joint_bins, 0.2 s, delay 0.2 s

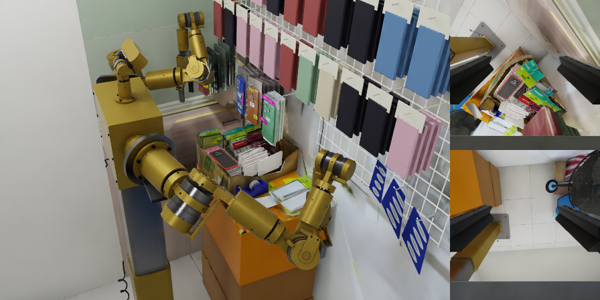R joints -47 40 85 -100 57 134 28, 439 -468 176, 3 -1 -100, 0 -100 1, 90. L joints -13 106 -131 -100 120 135 -51, 307 491 308, 1 -1 -100, 67 74 0, 91. Camera -265 -1390 1348, 31 76 -56, 93 -38 0

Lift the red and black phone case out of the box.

125 127 130 125 130 128 129 253 139 130 138 124 120 128 112 255
